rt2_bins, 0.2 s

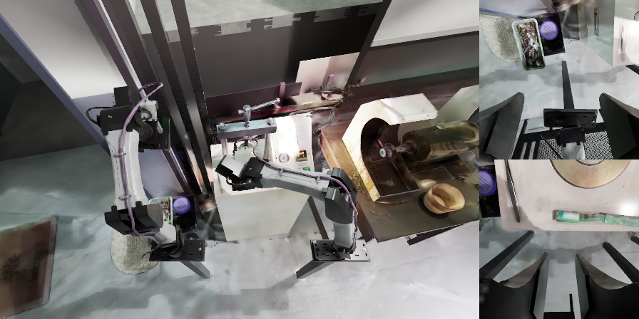R 227 63 119, 55 11 -83, 14 -99 -3, 30. L 272 356 302, 46 1 -89, 2 -100 0, 87. Camera -193 48 959, 53 2 -84, 1 -100 -2

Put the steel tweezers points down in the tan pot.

0 128 161 117 127 115 135 166 128 128 128 128 128 128 0
